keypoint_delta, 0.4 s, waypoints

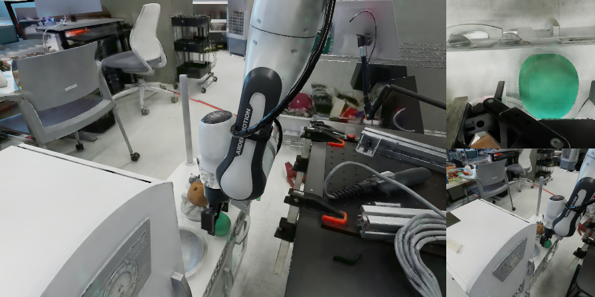R -13 594 517, 1 100 1, -40 1 -92, 89. Camera 620, 0 55 84, 100 0 0

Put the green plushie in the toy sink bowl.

R499505501482501459516499538
